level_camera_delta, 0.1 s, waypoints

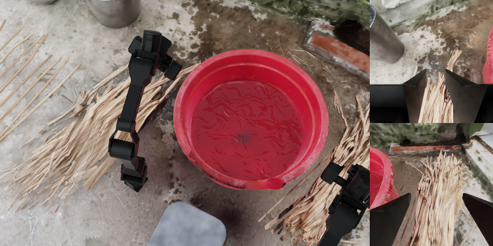R 531 1386 387, 44 63 64, 82 0 -57, 86. L -88 1398 829, 17 75 64, 83 24 -50, 28. Camera 1677, 0 93 38, 100 0 0

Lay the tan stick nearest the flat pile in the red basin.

L390520540489495523501
